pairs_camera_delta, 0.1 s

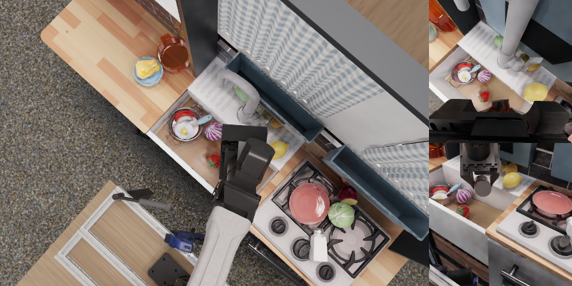R 61 54 840, 7 -40 91, 100 7 -4, 42. Camera 879, 0 -8 -100

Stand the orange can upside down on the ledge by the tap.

position x=-18 y=+1 z=-3 rotation rx=-8.6 ry=-1.6 rz=-14.3 grip=-11
